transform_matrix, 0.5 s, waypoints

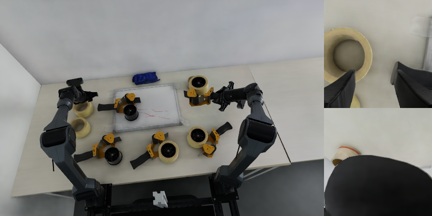R 403 -345 160, 44 43 -79, -85 49 -20, 46. L 476 367 137, 37 6 -93, 15 -99 0, 46. Camera -114 -22 1001, 50 -3 -87, -9 -100 -2
right matrix: -0.301 -0.846 0.441 0.403 -0.757 0.493 0.428 -0.345 -0.579 -0.205 -0.789 0.160; gripper: 0.046
left matrix: 0.917 0.145 0.372 0.476 0.134 -0.989 0.056 0.367 0.376 -0.002 -0.926 0.137; gripper: 0.046

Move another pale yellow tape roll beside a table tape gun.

right matrix: -0.418 -0.773 0.477 0.424 -0.703 0.608 0.369 -0.403 -0.575 -0.181 -0.798 0.132; gripper: 0.001
left matrix: 0.906 0.277 0.319 0.474 0.262 -0.961 0.091 0.437 0.332 0.001 -0.943 0.106
